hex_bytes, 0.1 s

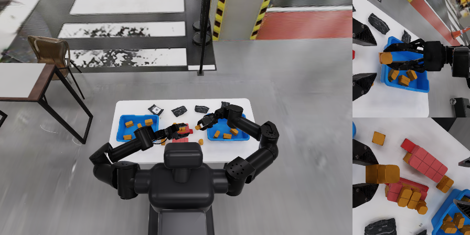R 151 1259 682, -47 88 9, -44 -32 84, 30. L 46 1178 613, 75 51 42, 31 29 -91, 46. Camera 1437, -2 86 52, 100 2 0

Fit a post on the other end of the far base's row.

8517FE8047FA83B857FFF8008008008008008008EA
